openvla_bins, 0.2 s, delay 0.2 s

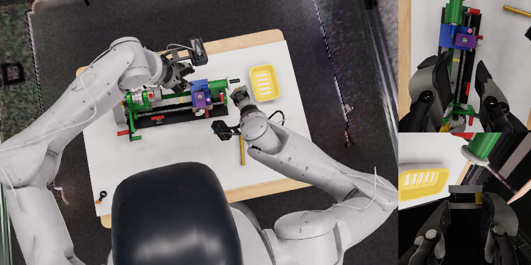R 132 -118 1206, -13 -55 83, -56 -65 -52, 34. L -32 -148 1075, 51 3 86, 31 92 -22, 22. Camera 1361, 0 -15 -99

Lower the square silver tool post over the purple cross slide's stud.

113 127 126 132 145 106 0 128 128 128 128 128 128 46
